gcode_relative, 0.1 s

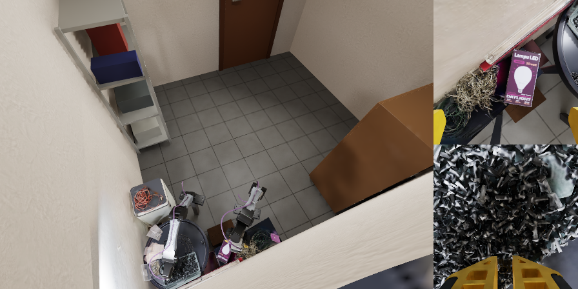R 478 -186 52, 14 5 -99, -24 -97 -8, 8. L 281 172 297, 46 0 -89, -1 -100 0, 93. Camera 448 92 1635, -52 -13 -85, -24 97 0

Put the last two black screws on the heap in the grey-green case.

T1 G91 G1 X0.6 Y-1.7 Z-2.6 A-0.2 B-0.1 C0.1 S0.0
